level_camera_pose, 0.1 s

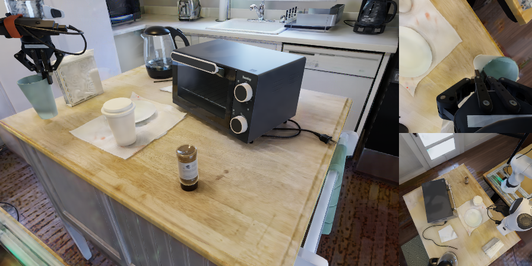R -477 252 721, -8 100 -5, -97 -9 -24, 8. Camera 405, -2 54 84, 100 4 0
R381563430492600495403491476008

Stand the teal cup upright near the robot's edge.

R380570431491600498403490477000
